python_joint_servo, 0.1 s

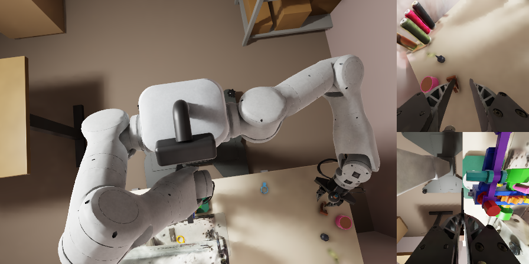R joints 51 -99 -42 -136 135 40 -12, 168 -71 136, 3 -26 -96, 100 0 3, 4. L joints -21 26 43 -97 -24 6 -38, 324 502 81, 57 -17 -80, -65 -68 -33, 36. Camera 113 18 1047, -16 2 -99, 14 99 0
right.servo_j([0.887, -1.722, -0.732, -2.371, 2.362, 0.693, -0.203])
right.gripper.move(0.004)
left.servo_j([-0.374, 0.451, 0.747, -1.690, -0.412, 0.110, -0.670])
left.gripper.move(0.036)

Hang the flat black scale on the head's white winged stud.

right.servo_j([0.889, -1.724, -0.733, -2.371, 2.362, 0.691, -0.199])
right.gripper.move(0.000)
left.servo_j([-0.366, 0.406, 0.781, -1.574, -0.588, 0.204, -0.652])
